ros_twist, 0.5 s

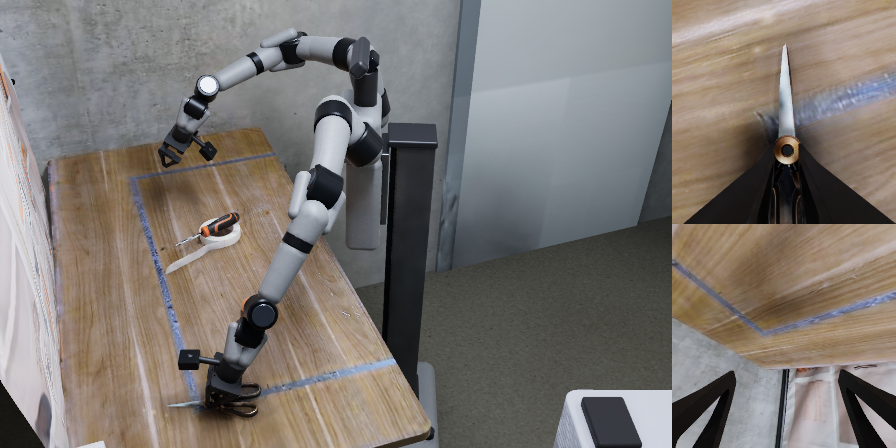R 597 -153 175, 46 -27 -84, 21 96 -20, 89. L 334 636 16, 48 6 -88, 11 -99 0, 19. Base. Camera -12 1739 1247, 6 -82 -56, -100 -7 0

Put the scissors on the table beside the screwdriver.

right_twist: {linear: {x: 0.000, y: 0.000, z: 0.000}, angular: {x: 0.00, y: 0.00, z: 0.00}}
right_gripper: {position: 0.090}
left_twist: {linear: {x: -0.015, y: -0.013, z: 0.023}, angular: {x: -0.03, y: 0.05, z: 0.00}}
left_gripper: {position: 0.000}
cmd_vel: {linear: {x: 0.000, y: 0.000}, angular: {z: 0.000}}
